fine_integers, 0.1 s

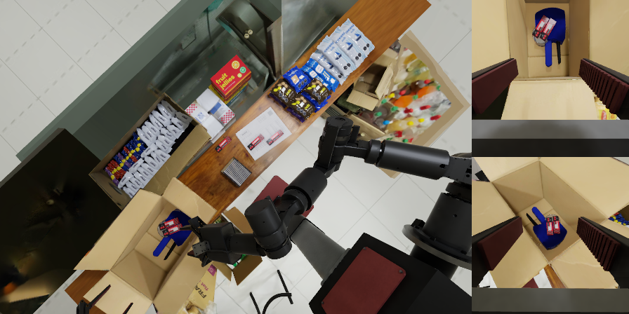R 475 234 296, 39 59 -70, 84 -55 0, 74. L 529 508 291, 1 -35 -94, -100 -4 0, 83. Camera 502 -50 980, 3 -4 -100, -77 -63 0
47473,23382,29626,-22903,-12365,-9552,7440,52912,50813,29119,20649,-19882,3777,8257

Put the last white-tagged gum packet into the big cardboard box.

46821,22178,31427,-22865,-12440,-9724,8531,52904,50790,29122,20640,-19883,3779,8556
